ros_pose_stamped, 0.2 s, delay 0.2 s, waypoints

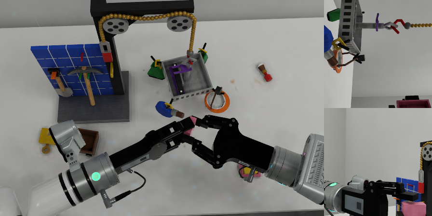R 311 -14 200, 45 90 0, 90 -45 -1, 29. L 311 3 200, 40 -92 -1, 1 0 100, 53. Camera 102 53 794, 39 -2 -92, -6 -100 0
right_pose: {position: {x: 0.3110, y: -0.0144, z: 0.2004}, orientation: {x: -0.602, y: -0.370, z: -0.601, w: 0.374}}
right_gripper: {position: 0.0292}
left_pose: {position: {x: 0.3106, y: 0.0031, z: 0.2003}, orientation: {x: 0.694, y: 0.148, z: 0.142, w: 0.691}}
left_gripper: {position: 0.0526}

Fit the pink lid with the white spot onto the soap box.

right_pose: {position: {x: 0.3107, y: -0.0142, z: 0.2003}, orientation: {x: -0.601, y: -0.376, z: -0.600, w: 0.371}}
right_gripper: {position: 0.0175}
left_pose: {position: {x: 0.3004, y: 0.0292, z: 0.2003}, orientation: {x: 0.695, y: 0.146, z: 0.144, w: 0.689}}
left_gripper: {position: 0.0528}
